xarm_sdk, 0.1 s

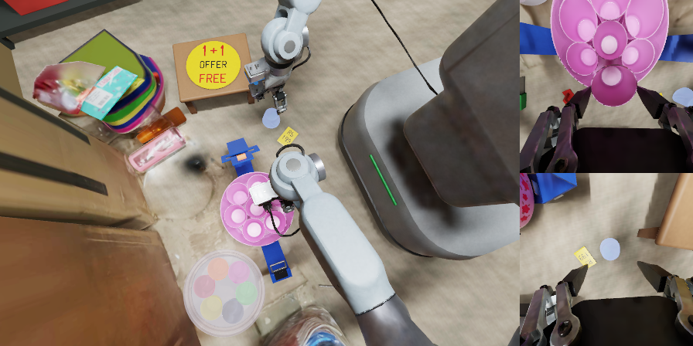R 212 -385 142, 0 0 -100, 0 -100 0, 90. L 323 -84 160, 1 -1 -100, 0 -100 1, 78. Camera 418 -16 937, -8 -19 -98, -92 39 0
right.set_servo_cartesian([212.0, -384.5, 142.0, 179.8, -0.3, -0.1])
right.set_gripper_position(753)
left.set_servo_cartesian([323.3, -84.3, 160.3, 179.5, -0.5, -0.1])
left.set_gripper_position(651)

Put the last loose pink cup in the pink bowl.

right.set_servo_cartesian([212.0, -384.4, 142.1, 179.8, -0.3, -0.1])
right.set_gripper_position(763)
left.set_servo_cartesian([318.8, -81.1, 130.0, 179.3, -1.2, 0.0])
left.set_gripper_position(510)
